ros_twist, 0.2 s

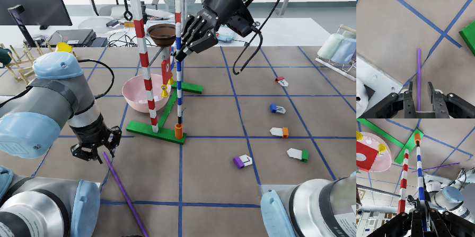R 305 1 340, -26 66 -71, -93 -36 0, 12. L 177 226 78, -1 0 -100, 59 -81 0, 32. Camera -133 -7 579, 68 2 -73, 2 -100 -2

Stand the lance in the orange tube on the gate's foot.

right_twist: {linear: {x: -0.003, y: 0.012, z: -0.031}, angular: {x: 0.00, y: 0.00, z: 0.00}}
right_gripper: {position: 0.000}
left_twist: {linear: {x: -0.001, y: 0.000, z: -0.002}, angular: {x: 0.00, y: 0.00, z: 0.00}}
left_gripper: {position: 0.032}
